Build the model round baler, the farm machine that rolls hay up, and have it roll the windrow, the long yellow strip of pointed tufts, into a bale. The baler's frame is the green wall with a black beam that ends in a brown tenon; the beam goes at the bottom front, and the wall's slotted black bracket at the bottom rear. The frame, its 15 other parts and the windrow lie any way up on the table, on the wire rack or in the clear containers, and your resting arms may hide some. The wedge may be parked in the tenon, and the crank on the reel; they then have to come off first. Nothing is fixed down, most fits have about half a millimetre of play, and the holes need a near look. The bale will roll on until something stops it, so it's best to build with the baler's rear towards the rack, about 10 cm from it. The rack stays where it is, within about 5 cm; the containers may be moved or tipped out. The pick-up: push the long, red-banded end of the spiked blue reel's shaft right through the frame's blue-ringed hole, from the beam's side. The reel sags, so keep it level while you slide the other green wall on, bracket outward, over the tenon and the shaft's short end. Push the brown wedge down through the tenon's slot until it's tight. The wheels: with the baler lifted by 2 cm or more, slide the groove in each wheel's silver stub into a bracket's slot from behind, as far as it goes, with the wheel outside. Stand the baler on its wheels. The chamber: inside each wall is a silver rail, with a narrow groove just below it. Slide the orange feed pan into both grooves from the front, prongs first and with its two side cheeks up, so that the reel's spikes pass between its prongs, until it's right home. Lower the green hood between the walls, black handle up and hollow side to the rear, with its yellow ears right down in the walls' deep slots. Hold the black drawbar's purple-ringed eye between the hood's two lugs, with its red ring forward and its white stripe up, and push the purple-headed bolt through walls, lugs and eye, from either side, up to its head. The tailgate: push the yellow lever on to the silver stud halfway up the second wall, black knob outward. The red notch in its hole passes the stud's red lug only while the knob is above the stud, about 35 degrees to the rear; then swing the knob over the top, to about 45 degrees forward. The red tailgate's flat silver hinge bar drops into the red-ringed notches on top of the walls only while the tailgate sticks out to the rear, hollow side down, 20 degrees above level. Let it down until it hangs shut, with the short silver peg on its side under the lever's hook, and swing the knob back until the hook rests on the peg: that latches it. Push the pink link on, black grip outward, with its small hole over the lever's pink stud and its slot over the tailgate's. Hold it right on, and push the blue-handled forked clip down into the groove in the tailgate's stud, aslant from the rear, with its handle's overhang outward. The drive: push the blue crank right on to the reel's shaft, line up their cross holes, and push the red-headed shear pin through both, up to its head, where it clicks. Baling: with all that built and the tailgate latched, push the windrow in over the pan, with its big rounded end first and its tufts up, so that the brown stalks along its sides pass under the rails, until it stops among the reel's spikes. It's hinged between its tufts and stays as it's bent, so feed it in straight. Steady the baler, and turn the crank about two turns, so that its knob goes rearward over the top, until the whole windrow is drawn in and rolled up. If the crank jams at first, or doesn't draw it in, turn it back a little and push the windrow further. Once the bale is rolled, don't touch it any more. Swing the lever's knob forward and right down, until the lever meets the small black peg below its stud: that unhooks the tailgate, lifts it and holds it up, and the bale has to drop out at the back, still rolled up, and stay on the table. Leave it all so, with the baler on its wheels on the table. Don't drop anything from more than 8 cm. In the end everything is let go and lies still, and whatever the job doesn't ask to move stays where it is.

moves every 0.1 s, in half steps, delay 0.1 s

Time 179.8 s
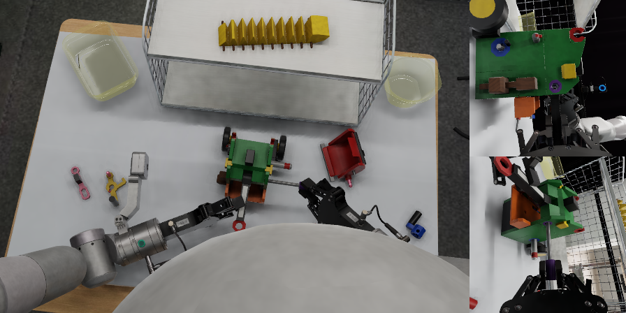C571 R531733321437531571508411546012e614647254 L504733313593498536499400496011e418665262

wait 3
L500498500
R496500500
R492500500
R490500499
R488500499
R488500499
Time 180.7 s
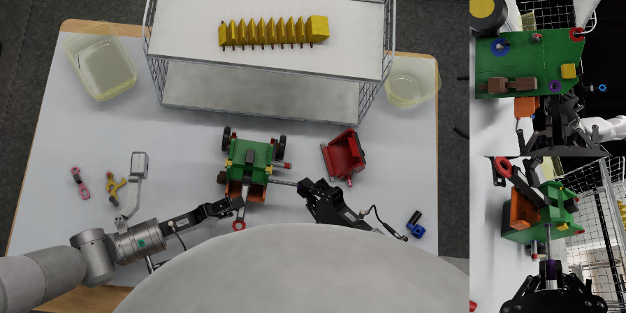C571 R530733321437531571508411545012e614647254 L504733313593498536499400495011e418665262

R488498499500502502490
R488498499
R486498497
R490498499
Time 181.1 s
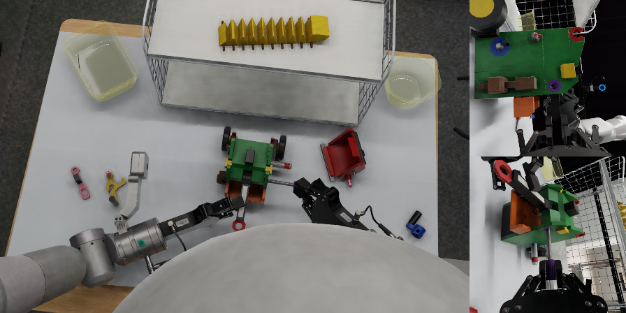C571 R528733321438531572509411545012e613648255 L504733313593498536499400495011e418665262

R492498498 Le502504492
R494498498 Le502504492
R494498498
R494498498
